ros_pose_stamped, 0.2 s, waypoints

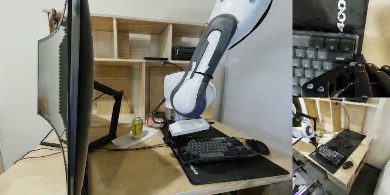R 458 183 34, 4 -12 -99, 1 99 -12, 0. Camera 17 399 355, 97 -16 -16, -16 -99 1
pose: {position: {x: 0.4577, y: 0.1833, z: 0.0336}, orientation: {x: 0.003, y: 0.998, z: -0.060, w: 0.018}}
gripper: {position: 0.0004}

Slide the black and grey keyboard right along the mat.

pose: {position: {x: 0.4523, y: 0.1516, z: 0.0280}, orientation: {x: 0.010, y: 0.997, z: -0.076, w: 0.002}}
gripper: {position: 0.0000}
